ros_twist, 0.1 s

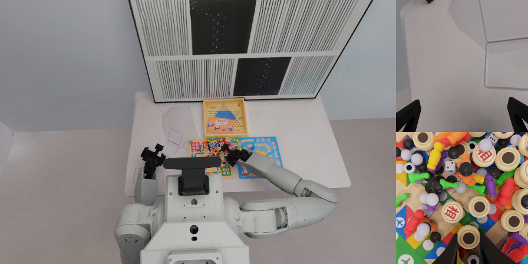R 430 -216 22, 31 32 -90, 71 -71 -1, 23. L 451 245 140, 78 -2 -63, -35 -85 -40, 89. Camera -81 -17 1420, 46 -1 -89, -4 -100 -2

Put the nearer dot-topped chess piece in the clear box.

right_twist: {linear: {x: 0.003, y: 0.050, z: 0.168}, angular: {x: 0.02, y: 0.02, z: 0.05}}
right_gripper: {position: 0.015}
left_twist: {linear: {x: 0.000, y: 0.000, z: 0.000}, angular: {x: 0.00, y: 0.00, z: 0.00}}
left_gripper: {position: 0.089}
